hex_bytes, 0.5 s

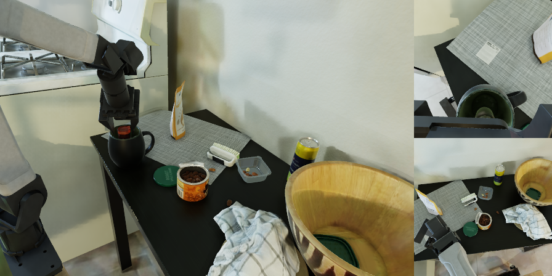R -212 380 638, -7 86 51, 99 0 14, 49. Camera 503, 3 52 85, 100 -6 0

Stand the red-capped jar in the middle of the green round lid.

7F980A80080080080056B
